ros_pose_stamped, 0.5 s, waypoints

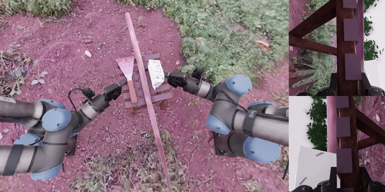R 334 -92 210, 40 92 0, 0 0 -100, 27. L 289 105 209, 69 -73 0, 0 0 100, 27. Camera 74 3 750, 27 0 -96, 0 -100 0
right_pose: {position: {x: 0.3345, y: -0.0925, z: 0.2096}, orientation: {x: -0.694, y: 0.145, z: -0.144, w: 0.691}}
right_gripper: {position: 0.0272}
left_pose: {position: {x: 0.2892, y: 0.1048, z: 0.2092}, orientation: {x: 0.658, y: 0.260, z: 0.261, w: 0.656}}
left_gripper: {position: 0.0271}

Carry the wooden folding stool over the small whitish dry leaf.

right_pose: {position: {x: 0.3390, y: -0.0909, z: 0.2578}, orientation: {x: -0.690, y: 0.146, z: -0.146, w: 0.693}}
right_gripper: {position: 0.0000}
left_pose: {position: {x: 0.2926, y: 0.1081, z: 0.2542}, orientation: {x: 0.659, y: 0.260, z: 0.262, w: 0.655}}
left_gripper: {position: 0.0000}
